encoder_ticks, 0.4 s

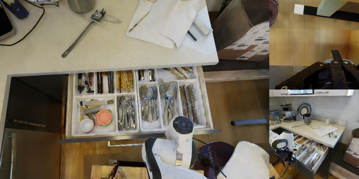R joints -2 -9 -15 -167 -14 148 -12, 264 -91 -80, -23 -4 -97, -13 99 -1, 0. Camera 275 83 858, 28 2 -96, 7 -100 0
2026,1948,1875,142,1884,3727,1912,0

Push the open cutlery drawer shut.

2087,2099,1909,281,2041,3872,1862,0
